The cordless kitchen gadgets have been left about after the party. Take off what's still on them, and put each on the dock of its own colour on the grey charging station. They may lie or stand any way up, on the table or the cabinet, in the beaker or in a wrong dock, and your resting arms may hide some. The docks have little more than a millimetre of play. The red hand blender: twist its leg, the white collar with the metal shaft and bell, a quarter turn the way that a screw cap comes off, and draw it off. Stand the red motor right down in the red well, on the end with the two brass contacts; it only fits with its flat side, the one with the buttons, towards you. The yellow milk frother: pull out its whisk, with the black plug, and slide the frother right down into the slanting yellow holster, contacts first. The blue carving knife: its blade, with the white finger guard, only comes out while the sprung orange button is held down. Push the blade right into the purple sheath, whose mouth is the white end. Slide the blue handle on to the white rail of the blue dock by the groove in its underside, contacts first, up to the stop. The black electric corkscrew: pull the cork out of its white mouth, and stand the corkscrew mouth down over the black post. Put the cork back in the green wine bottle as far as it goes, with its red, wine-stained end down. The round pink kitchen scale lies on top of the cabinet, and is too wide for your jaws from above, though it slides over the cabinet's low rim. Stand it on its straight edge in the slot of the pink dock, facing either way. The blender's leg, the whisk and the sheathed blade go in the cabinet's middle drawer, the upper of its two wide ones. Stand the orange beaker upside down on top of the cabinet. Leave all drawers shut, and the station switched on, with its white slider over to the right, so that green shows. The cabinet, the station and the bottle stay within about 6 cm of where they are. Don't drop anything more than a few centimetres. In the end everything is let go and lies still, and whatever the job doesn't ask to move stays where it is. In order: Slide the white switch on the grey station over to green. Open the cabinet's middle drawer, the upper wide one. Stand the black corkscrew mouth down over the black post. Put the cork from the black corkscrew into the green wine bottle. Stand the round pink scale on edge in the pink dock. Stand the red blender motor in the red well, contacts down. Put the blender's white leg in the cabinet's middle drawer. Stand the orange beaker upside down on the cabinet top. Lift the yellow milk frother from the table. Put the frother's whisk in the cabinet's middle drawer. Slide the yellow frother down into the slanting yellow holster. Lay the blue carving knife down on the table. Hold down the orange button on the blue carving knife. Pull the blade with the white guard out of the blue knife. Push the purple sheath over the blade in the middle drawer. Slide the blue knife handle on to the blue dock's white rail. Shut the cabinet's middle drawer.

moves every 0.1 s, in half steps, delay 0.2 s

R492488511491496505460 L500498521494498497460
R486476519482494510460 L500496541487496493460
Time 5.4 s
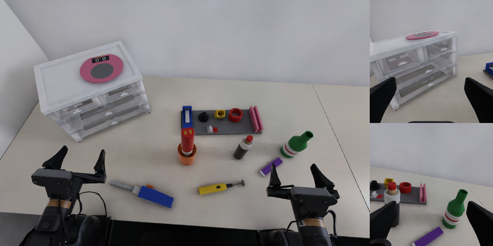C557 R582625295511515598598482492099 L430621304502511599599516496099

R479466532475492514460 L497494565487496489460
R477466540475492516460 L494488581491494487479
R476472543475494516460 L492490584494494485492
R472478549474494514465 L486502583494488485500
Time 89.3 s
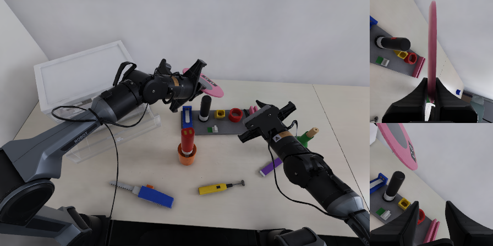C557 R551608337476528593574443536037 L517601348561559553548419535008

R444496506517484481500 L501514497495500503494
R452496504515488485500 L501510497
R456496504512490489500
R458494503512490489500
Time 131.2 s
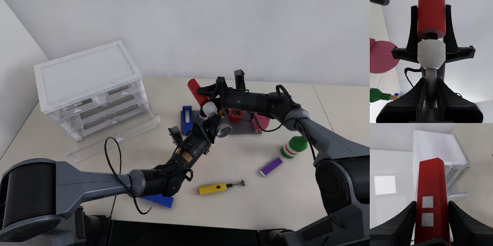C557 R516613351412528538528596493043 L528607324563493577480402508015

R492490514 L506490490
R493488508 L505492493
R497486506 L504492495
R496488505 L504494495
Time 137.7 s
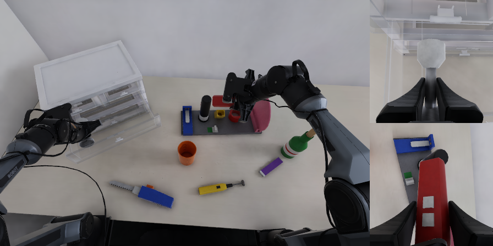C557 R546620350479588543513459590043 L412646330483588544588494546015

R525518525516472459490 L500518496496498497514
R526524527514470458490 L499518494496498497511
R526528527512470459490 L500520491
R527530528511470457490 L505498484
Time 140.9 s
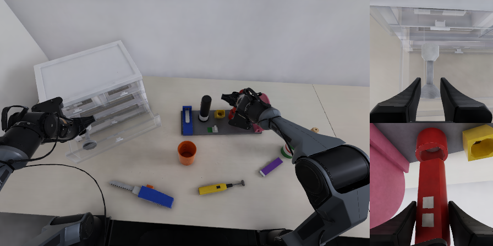C557 R562642369521570568405499530043 L413633326483589543588494547027

R497508499
R498504501
hold
hold
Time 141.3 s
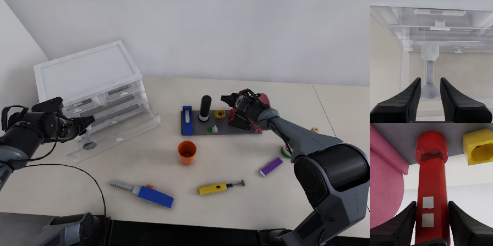C557 R561643369520570568404499529043 L413633326483589543588494547027

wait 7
R505508497
R510518497
R508518498
R507514501
R507508501
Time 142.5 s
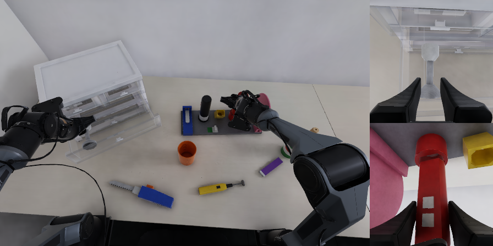C557 R561645369520570568404500528043 L413633326483589543588494547027

R509506500
R508506498
R505508497500500500490
R501508497
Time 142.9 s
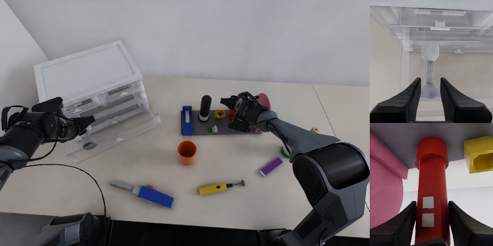C557 R561646369520570568404499528043 L413633326483589543588494547027

R498508496
R503510496
R507510496
R510512497
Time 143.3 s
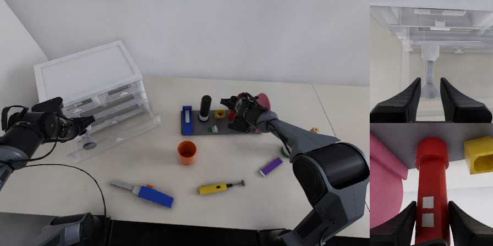C557 R561647369519570569404499528043 L413633326483589543588494547027

R509514500
R506514499
R503514501
R502512499
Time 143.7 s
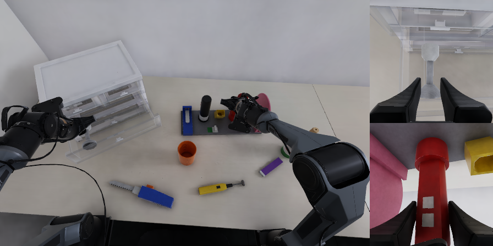C557 R562647369519570569404499527043 L413633326483589543588494547027

R502510499
R504506498
R504504498
R504504498
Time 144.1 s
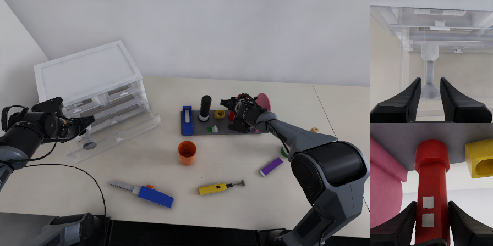C557 R562649369519570569404499527043 L413633326483589543588494547027

R502504499
R502504499
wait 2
R501512497
R501518497
R501520497
R501520497
R501520497
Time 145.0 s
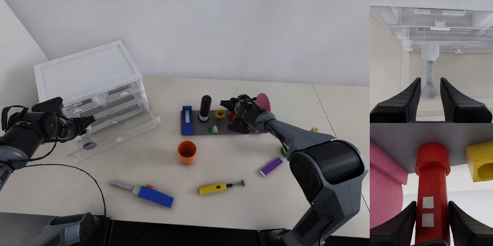C557 R562651369520570569404499529043 L413633326483589543588494547027

R500516496
R500514496
R502514495
R502512495
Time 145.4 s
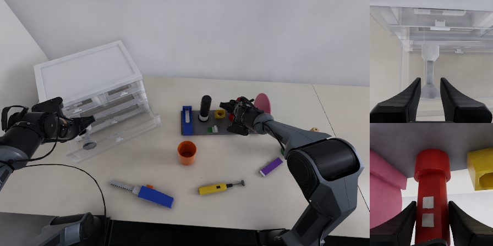C557 R562653369519570569404498528043 L413633326483589543588494547027

R500508496
R500506496
R499506494
R500508496
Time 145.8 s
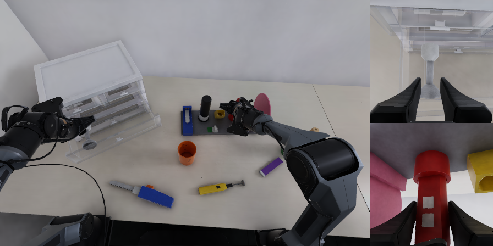C557 R562654369519570569404498528043 L413633326483589543588494547027

R500506496
R500506496
R500506496
R502506495
R502506495
R500506496
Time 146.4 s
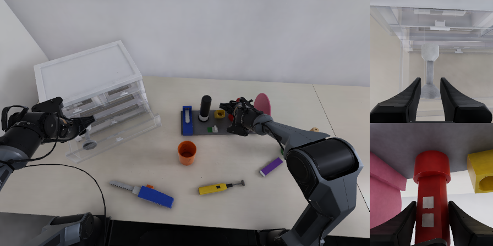C557 R562654369519569569404499528043 L413633326483589543588494547027

R501506497
R501504497
R501504497
R501504497
R501504497
R501504497
R501504497
R501504497
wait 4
R501504497498500501514
R501504497498500501514
R501504497500500500512
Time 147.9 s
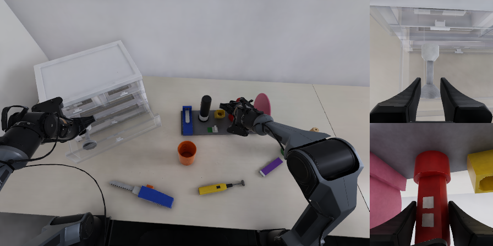C557 R562654369519569569404498527044 L413633326483589543588494547027

R496490509
R491466505506500503500
R488452491505500502500
R485438481
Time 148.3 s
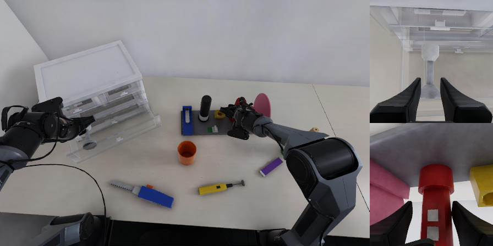C557 R562657366519572567404500528055 L413633326483589543588494547027

R487432473
R497436479
R502440487
R491458480502502499540
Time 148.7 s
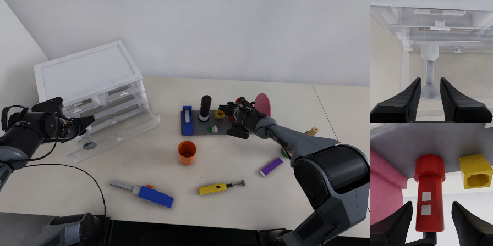C557 R559648363517571568404498526055 L413633326483589543588494547027

R476472470504502500540
R453482460504500500526
R441490455503500501506
R442490461
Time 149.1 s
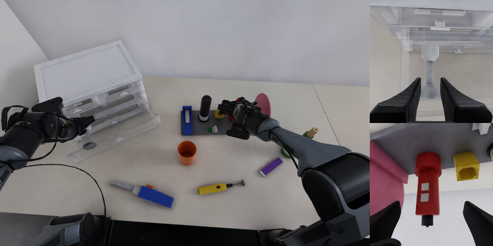C557 R555645358517571568403498526095 L413633326483589543588494547027

R440488462505500502500
R439488460507500501500
R438488461507500501500
R438488459507500501500
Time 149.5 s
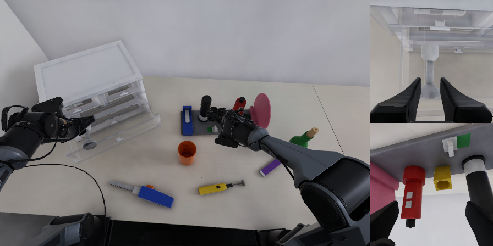C557 R543646351515571568403498524095 L413633326483589543588494547027

R437488457506500499500
R442490457
R438492461506500499500
R433494469507500501500
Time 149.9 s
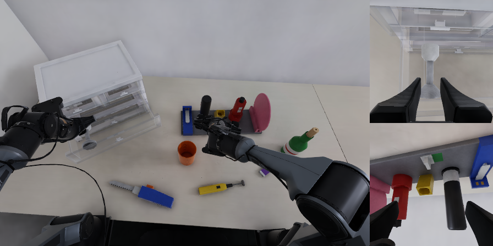C557 R531646343513570570402497521095 L413633326483589543588494547027

R428494473508498502500
R428492469506498503500
R430490463504498503500
R436488462504498503500
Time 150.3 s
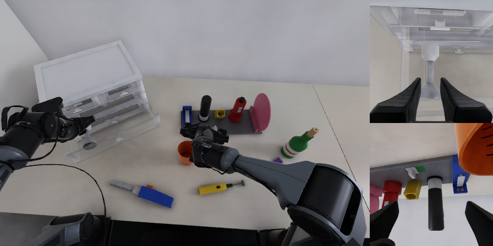C557 R519647336511570571402497518095 L413633326483589543588494547027

R449486448500500504500
R460484435499500503500
R467482432499500503500
R473482426499502503500
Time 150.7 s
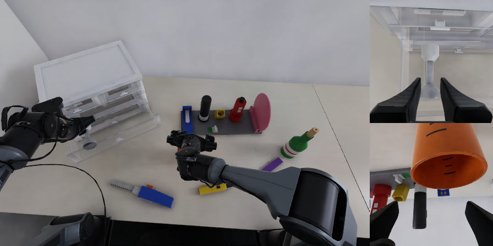C557 R509647328508570571401497514095 L413633326483589543588494547027

R478486423497502504500
R485492424
R493514447500504500500
R498528471
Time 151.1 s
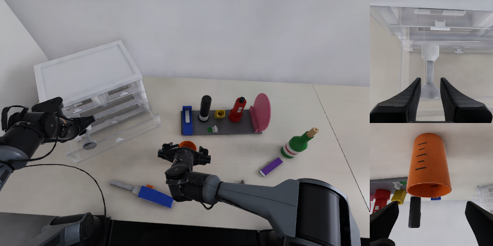C557 R504646315505571570401497511095 L413633326483589543588494547027

R500534488501504497500
R501534497503504496500
R498526501
R497518506
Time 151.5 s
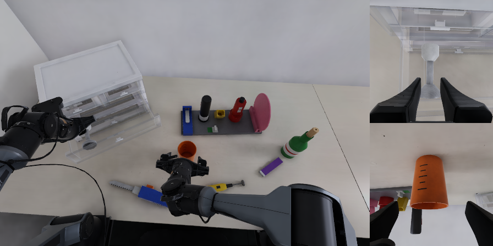C557 R504652310508572569401499513095 L413633326483589543588494547027

R497512511504500500500
R498510513
R499510514
R500512516502502499500
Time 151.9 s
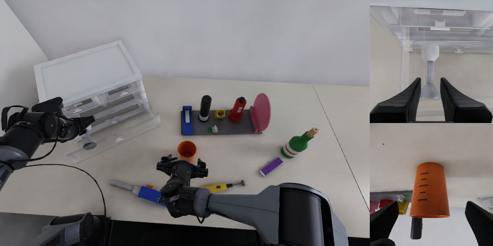C557 R504655310509572569401500513095 L413633326483589543588494547027

R502510515
R501504513
R497496511
R496494509
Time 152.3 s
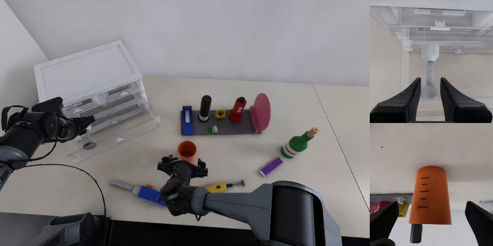C557 R504658311510572569401501514095 L413633326483589543588494547027

R496494509
R496494509
R495494507
R496494505
R497496504
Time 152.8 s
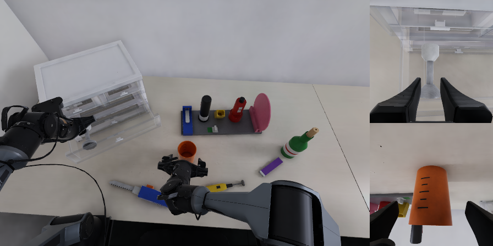C557 R504658312510571569401501514095 L413633326483589543588494547027

R499496503
R498498501
hold
hold
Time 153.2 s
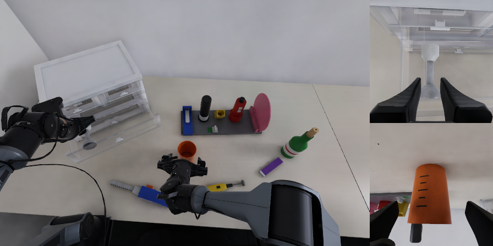C557 R504657312510571570401500514095 L413633326483589543588494547027

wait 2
R506512511
R511524524
R511532533
R514538533
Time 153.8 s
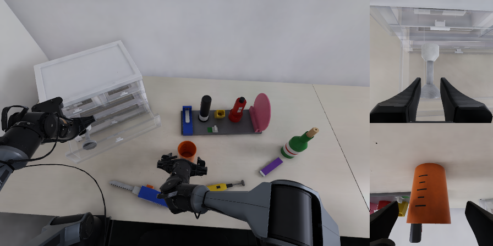C557 R504658314510571570401499514095 L413633326483589543588494547027

R513536527
R511534524
R508524514
R507514505
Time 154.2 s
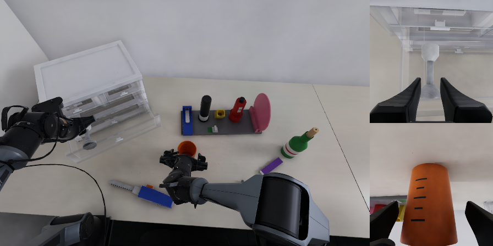C557 R505663320510571570401499514095 L413633326483589543588494547027

R505508502500500500460
R506506499500500500460
R506506499499500498460
R507508496499500498460
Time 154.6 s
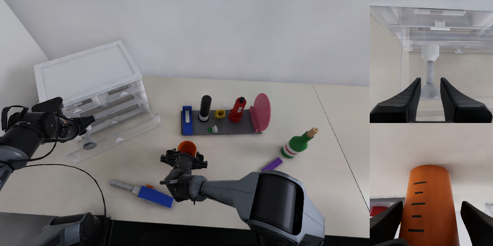C557 R505664321509571570401498514067 L413633326483589543588494547027

R507506496499500498460
R507506496499500498460
R505506497
R505506497
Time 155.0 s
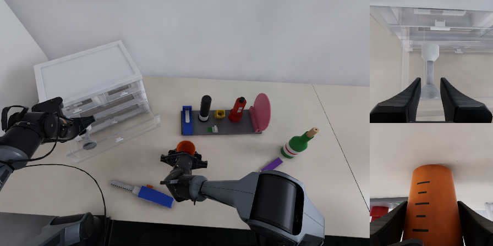C557 R505664321509570571401498514067 L413633326483589543588494547027

R505490497
R505474497
R504456498
R503440501
R500434504
